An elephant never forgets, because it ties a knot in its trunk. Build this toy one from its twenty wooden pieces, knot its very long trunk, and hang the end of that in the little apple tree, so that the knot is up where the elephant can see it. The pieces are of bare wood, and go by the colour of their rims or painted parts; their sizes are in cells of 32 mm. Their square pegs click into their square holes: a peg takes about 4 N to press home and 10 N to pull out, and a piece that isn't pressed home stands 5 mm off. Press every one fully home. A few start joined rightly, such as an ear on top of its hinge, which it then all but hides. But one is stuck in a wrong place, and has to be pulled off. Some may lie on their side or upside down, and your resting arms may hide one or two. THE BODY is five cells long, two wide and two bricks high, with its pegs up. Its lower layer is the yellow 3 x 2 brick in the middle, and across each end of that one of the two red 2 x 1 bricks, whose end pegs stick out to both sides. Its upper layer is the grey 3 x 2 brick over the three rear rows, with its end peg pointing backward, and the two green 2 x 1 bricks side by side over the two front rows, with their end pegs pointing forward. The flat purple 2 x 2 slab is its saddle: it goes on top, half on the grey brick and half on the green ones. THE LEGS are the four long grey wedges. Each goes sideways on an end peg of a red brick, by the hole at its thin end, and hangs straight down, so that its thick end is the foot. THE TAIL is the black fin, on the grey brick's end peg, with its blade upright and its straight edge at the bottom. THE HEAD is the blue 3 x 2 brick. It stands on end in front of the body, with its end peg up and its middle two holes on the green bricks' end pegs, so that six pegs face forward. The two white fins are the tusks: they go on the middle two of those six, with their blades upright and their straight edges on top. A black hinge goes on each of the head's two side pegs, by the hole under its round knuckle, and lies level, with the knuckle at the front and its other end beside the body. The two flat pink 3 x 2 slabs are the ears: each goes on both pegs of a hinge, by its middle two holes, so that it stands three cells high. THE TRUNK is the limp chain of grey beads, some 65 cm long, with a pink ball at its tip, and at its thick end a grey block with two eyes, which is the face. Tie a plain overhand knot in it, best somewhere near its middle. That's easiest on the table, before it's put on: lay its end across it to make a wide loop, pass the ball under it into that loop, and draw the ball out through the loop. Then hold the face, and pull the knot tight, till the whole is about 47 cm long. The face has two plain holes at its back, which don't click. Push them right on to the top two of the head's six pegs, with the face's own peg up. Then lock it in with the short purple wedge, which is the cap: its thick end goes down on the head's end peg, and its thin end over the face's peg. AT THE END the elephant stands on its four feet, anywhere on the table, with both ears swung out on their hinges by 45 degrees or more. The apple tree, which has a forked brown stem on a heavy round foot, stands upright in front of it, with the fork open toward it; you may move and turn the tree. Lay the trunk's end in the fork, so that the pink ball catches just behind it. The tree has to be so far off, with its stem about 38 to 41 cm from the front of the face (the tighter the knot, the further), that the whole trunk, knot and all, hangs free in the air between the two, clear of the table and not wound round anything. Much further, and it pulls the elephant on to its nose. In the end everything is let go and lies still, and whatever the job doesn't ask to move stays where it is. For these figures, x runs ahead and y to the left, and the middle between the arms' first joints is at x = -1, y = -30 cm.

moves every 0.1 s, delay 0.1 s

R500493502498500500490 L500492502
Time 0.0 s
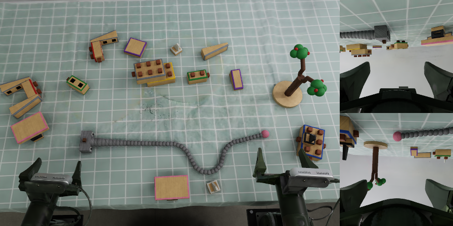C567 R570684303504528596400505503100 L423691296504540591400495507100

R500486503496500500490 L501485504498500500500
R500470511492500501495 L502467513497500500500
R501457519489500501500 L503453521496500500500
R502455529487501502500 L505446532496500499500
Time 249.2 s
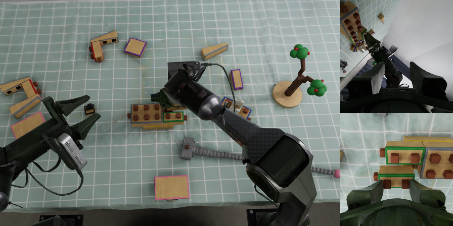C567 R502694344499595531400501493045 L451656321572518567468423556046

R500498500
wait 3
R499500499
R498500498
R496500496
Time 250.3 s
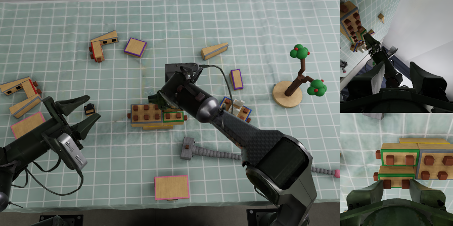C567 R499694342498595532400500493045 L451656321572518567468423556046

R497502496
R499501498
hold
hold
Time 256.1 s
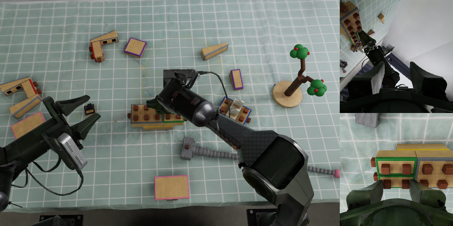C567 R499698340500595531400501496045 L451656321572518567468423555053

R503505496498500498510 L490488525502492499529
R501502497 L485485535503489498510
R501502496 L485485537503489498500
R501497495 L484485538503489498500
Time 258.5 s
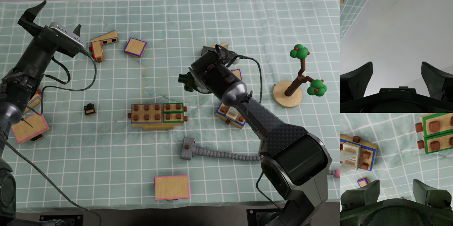C567 R525687351510595528403503524056 L426648384518516597425438524089

R532487513503509502500 L501514525493492495500
R536487514503511502500 L503517527491491494500
R532488511502509502500 L506522527489491492500
R524489508502507502500 L509526526488491492500
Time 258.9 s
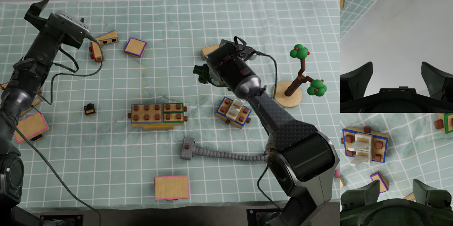C567 R534687355513595528406503533056 L426654392511522597420445522089

R516489506502505501500 L510524522489493493500
R508489503502503501500 L514526518488494493500
R503489502 L517528516487495493500
R501489502 L518526514488496493500
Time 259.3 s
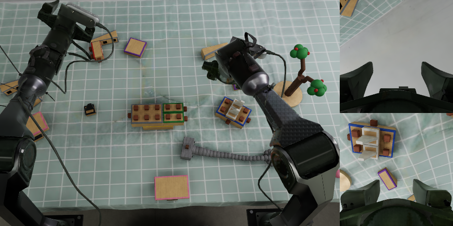C567 R539686357514595527407503538056 L428664400505535594413455521089

R501489502 L522529511488496492500
R501489502 L525530509487497492500
R501489502 L526529507487498492500
R501489502 L529529504487499492500
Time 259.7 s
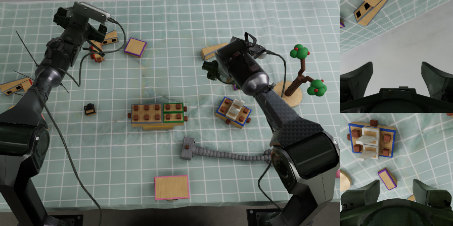C567 R539686357514595527407503538056 L434675404504547588408467522089

R501489502 L530529502487500493500
R501491502 L532529500487500493500
R501494501 L534529498487501494500
R501498500 L535528495487502494500
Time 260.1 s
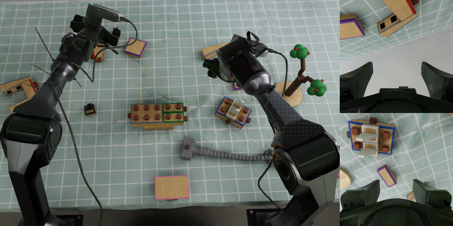C567 R539684357513595529408501538056 L443687406508560580406479525089

L536527494487502494500
L526516495492502496500
L523512494493502496500
L522510494494502496500
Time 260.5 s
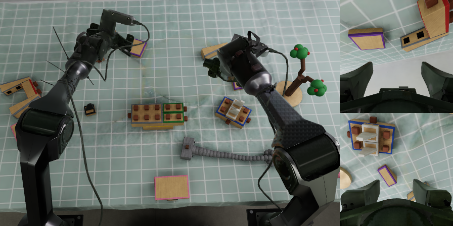C567 R539684357513595529408501538056 L453697405513569571405489528089

L522509494493503497500
L521509494494503498500
L519507494495503498500
L515504495497503499500
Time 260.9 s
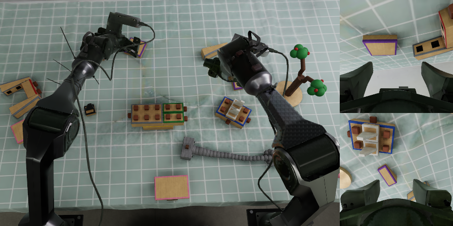C567 R539684357513595529408501539056 L459702403517574565404496529089

L513502496497503499500
L512500496498503499500
L512499496498502499500
L512499496
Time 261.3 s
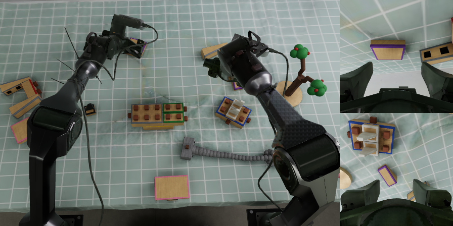C567 R539684357513595529408501539056 L461704402519576562405499530089

L512500496498502500500
L510499496
L507497497
L505495498
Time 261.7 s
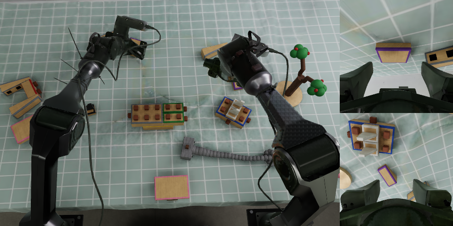C567 R539684357513595529408501539056 L463706402520577561405500531089

L504494498
L504494498
L504494498
L504494498
L504494498
L504494498
L503495499
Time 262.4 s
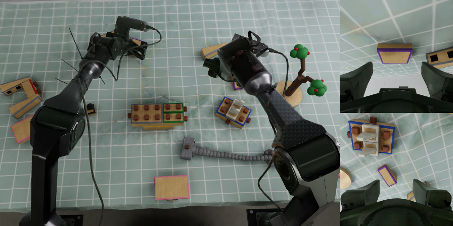C567 R539684357513595529408501539056 L464706401520577560405500532089

L502494500
L500494500
L500494501
L500494501
L500494501
L500494501
L500494501
L500495501
L500495500
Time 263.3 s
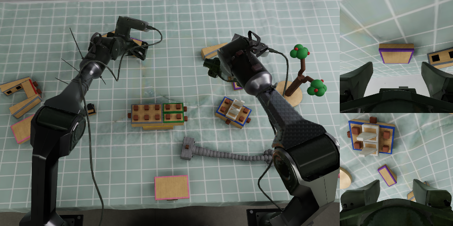C567 R539684357513595529408501539056 L464705401520577560405500532089

L500497500
L500498500
hold
hold
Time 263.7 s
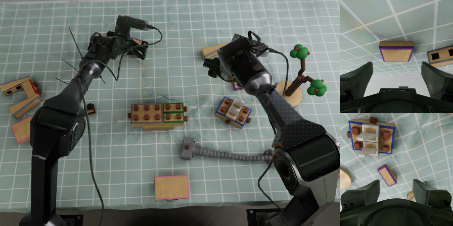C567 R539684357513595529408501539056 L464705401520577561405500532089

L500503501
L501507503
L502512505
L502516506
L502520506
L502518505
L503514505
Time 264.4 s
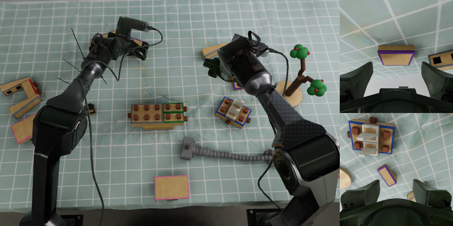C567 R539684357513595529408501539056 L465709402520577560405500532089

L503512506
L503512506
L502512505
L502511504
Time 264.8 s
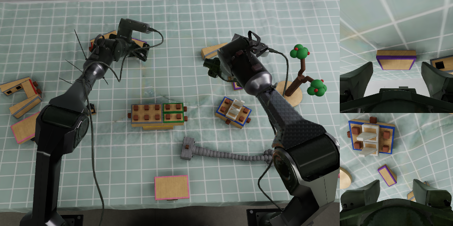C567 R539684357513595529408501539056 L465711403520577560405500532089

L502510504
L502508504
L502506503
L502505502
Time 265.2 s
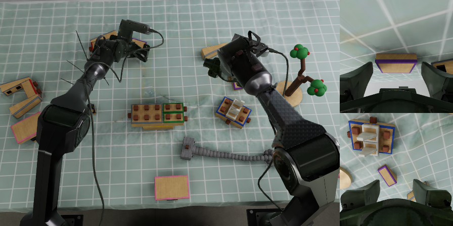C567 R539684357513595529408501539056 L465713404520577560405500532089

L501505502
L501505502
L501505502
L501505502
L501505502
L501505502
L501505502
L501505502
L501505502
L501505502
L501503501
hold
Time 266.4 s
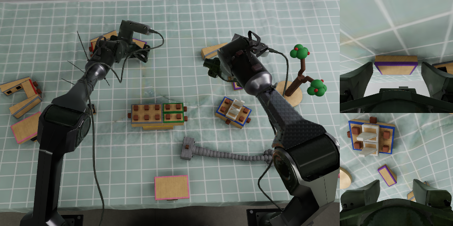C567 R539684357513595529408501539056 L465714404520577560405500532089

hold
hold
L501500500500501499460
L501500500500501499460
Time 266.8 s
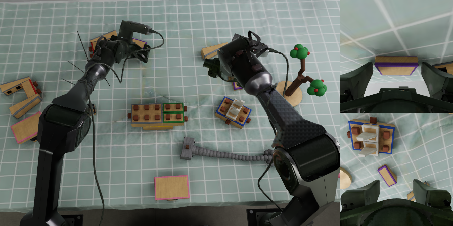C567 R539684357513595529408501539056 L466714404521577560405501532075

L500500500500501500460
L498501500500500501460
L498501501500500501460
L498500501500500500460
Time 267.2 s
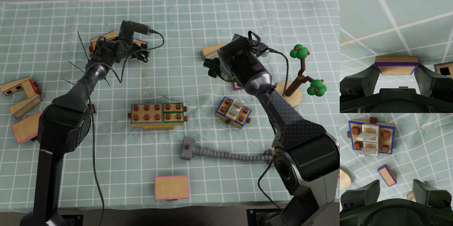C567 R539684357513595529408501539056 L466714404522577560406501533063

L498497500
L498494500
L498482499
L498470498
L500462490498504502490
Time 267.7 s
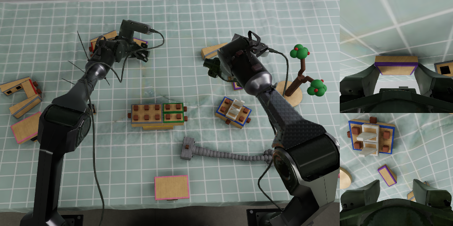C567 R539684357513595529408501539056 L466712404522577560406501533063

L501456483498508504490
L504461472496514505490
L507467465495518505490
L505480471495514504490
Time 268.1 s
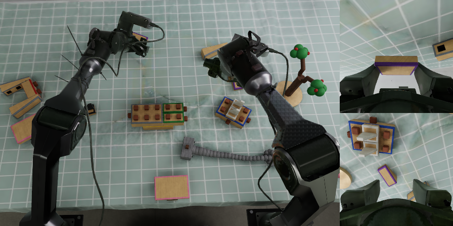C567 R539684357513595529408501539056 L468698398526579555410499544063

L508487468495516504490
L511489463494518504490
L509492469495515503490
L513491467496516502490
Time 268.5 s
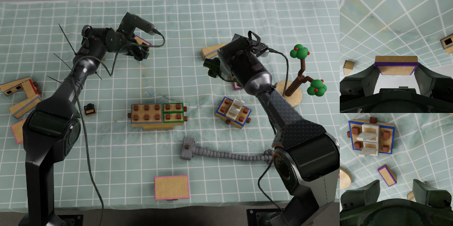C567 R539684357513595529408501539056 L472694389533582547420498560063

L516492463496518502490
L513495469497515502490
L514494466497516501490
L515492462497518500490
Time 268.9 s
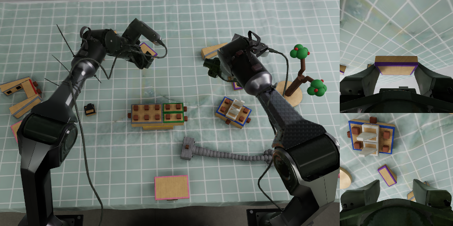C567 R539684357513595529408501539056 L476693382538584540429499571063

L512494469497515500490
L514492466498517500490
L515491461498518499490
L511493467498515500490
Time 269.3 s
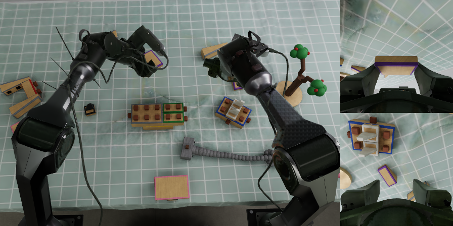C567 R539684357513595529408501539056 L481690373545584532442500581063

L512491464498517499490
L513490460498518498490
L510492466498516498490
L511493463499517498490
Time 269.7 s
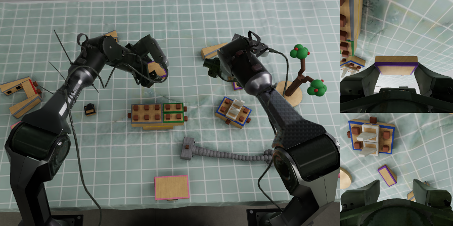C567 R539684357513595529408501539056 L486688363551583523457501590063

L512494459499518497490
L509496463499515497490
L508498460499516497490
L507501458499516496490
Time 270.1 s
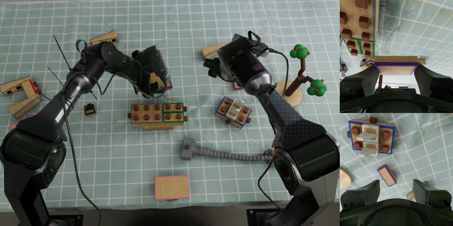C567 R539684357513595529408501539056 L490686353557581515474501597063

L506502457499516496490
L505504462500514496490
L504504468500511496490
L502505474500508497490
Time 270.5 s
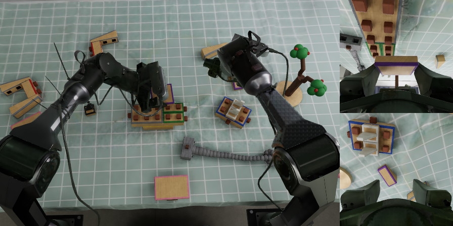C567 R539684357513595529408501539056 L492687343562578507488501599063

L502504479500507497490
L501501486500504498490
L501502491
L500504494
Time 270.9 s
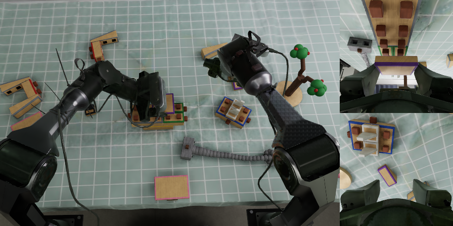C567 R539684357513595529408501539056 L492689337564577503494501600063

L500506494
L500507494499502499490
L500508494
L499508494
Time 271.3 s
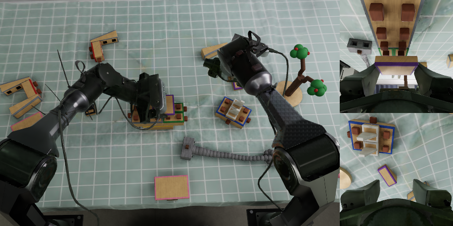C567 R539684357513595529408501539056 L493691337564576504495500600063

L499507495
L499506495
L499505496
L499505495
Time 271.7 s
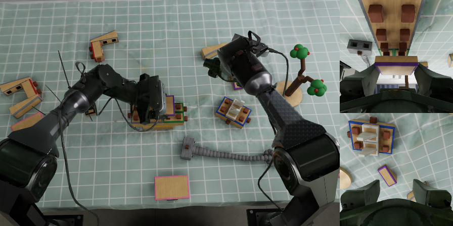C567 R539684357513595529408501539056 L493691337565576504495499600063

L499505495
L499505495
L499505495
L499505495
L499504496
L499502498
hold
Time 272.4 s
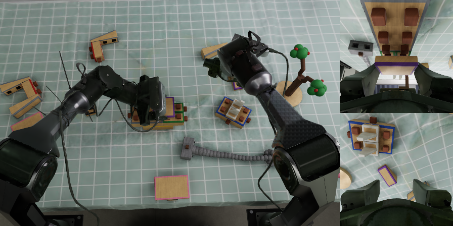C567 R539684357513595529408501539056 L493692336565576503495500600063

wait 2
L498502500
L498504500
L497505500500500501490
L497506500
L497504501
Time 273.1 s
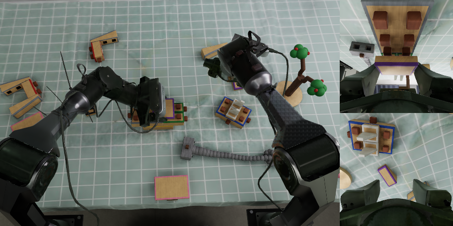C567 R539684357513595529408501539056 L492694335564576502496501600063

L497502501
L498502501
L499502501
L499504502
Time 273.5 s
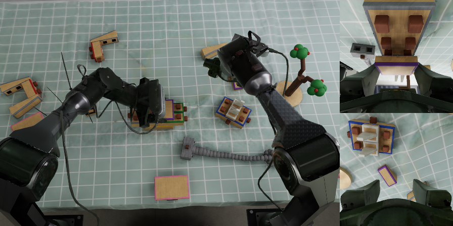C567 R539684357513595529408501539056 L492694335564577502496501600063

L499506502
L498507501
L497507500500500502490
L497507500
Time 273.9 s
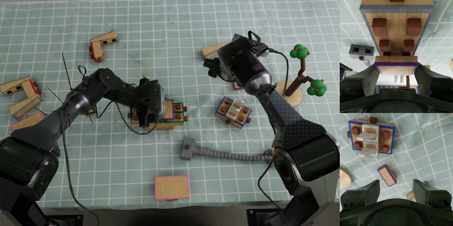C567 R539684357513595529408501539056 L492695335564576502496500600063

L497506500
L497506499
L497507499
L497507500
L497506499
L497506499
L497507499
L494508500
L492510501499500503490
L491511501499500504490
L491511501499500504490
L491511501500500504490
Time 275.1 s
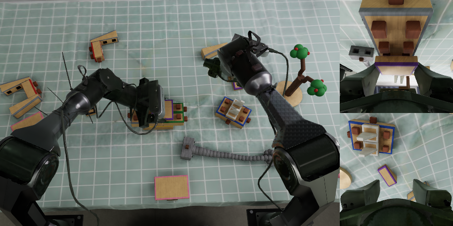C567 R539684357513595529408501539056 L491697335564577502496501600063

L490508502501499504490
L489509502501500504490
L490509501500500504490
L490509501500500504490
L490509501500500504490
L490509501500500504490
L490509501500500504490
L490508501500500503490
L490508501500500503490
L491508501500500503490
L490508501500499503490
L490508501500499503490
L491513499499500504490
L494520498498501504490
L494528496498502505490
L494535494497502507490
L494538494497502507490
